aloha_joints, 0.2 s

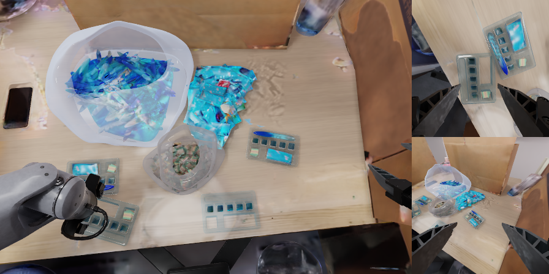R joints 13 57 -8 -129 53 31 50, 251 -394 330, 74 31 -59, 40 -92 2, 82. L joints 23 -17 10 -127 -165 -33 66, 260 231 89, 4 4 -100, 91 -40 2, 70. Camera 94 -31 848, 41 -4 -91, -10 -99 0
[0.401, -0.289, 0.168, -2.223, -2.879, -0.583, 1.152, 0.84, 0.232, 0.989, -0.144, -2.251, 0.925, 0.548, 0.879, 0.99]

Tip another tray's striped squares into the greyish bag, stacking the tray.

[0.479, -0.278, 0.138, -2.206, -2.870, -0.584, 1.126, 0.84, 0.232, 0.989, -0.144, -2.251, 0.925, 0.548, 0.879, 0.99]
